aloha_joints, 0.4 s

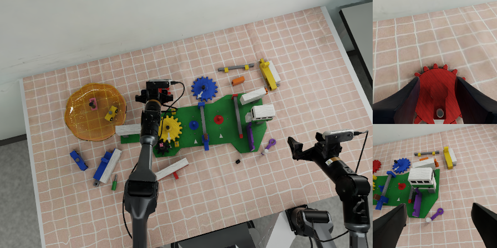R joints -17 49 -45 19 46 -16, 253 -318 257, 73 2 -69, -10 -99 -14, 90. L joints -17 144 -118 3 20 -6, 627 93 49, 70 -19 -69, -26 -97 0, 49. Camera 167 97 1180, 25 -7 -97, -27 -96 0
[-0.298, 2.509, -2.067, 0.047, 0.356, -0.101, 0.48, -0.292, 0.854, -0.789, 0.336, 0.804, -0.278, 0.88]

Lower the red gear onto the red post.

[-0.298, 2.535, -2.098, 0.045, 0.376, -0.098, 0.49, -0.292, 0.854, -0.789, 0.336, 0.804, -0.278, 0.88]
